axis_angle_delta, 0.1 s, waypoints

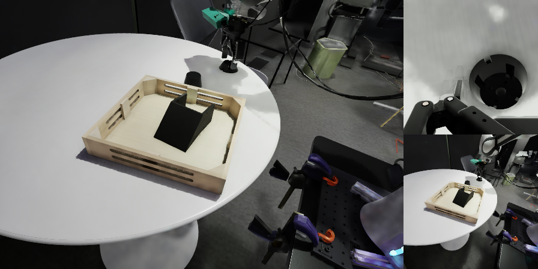R 586 -327 20, -2 1 -100, 70 -72 -3, 88. Camera 352 425 375, 27 -68 -68, -88 -46 10

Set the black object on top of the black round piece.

position: 0.0 -0.1 -1.2; rotation: -0.45 -0.62 0.65 2.2
